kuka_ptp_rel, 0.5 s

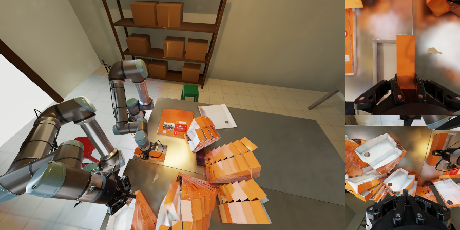R joints 45 -128 111 -95 -69 -41, 374 -360 427, 50 1 -87, -1 100 1, 0. L joints 21 -82 120 -128 -90 -249, 294 -81 87, 0 0 -100, 0 -100 0, 51. Camera 543 -343 1016, -13 59 -79, 98 21 0

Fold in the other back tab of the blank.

R: GRIP(0.3)
L: PTP_REL {A1 -0.03, A2 0.42, A3 0.26, A4 -0.68, A5 0.00, A6 -0.03}
L: GRIP(10.5)
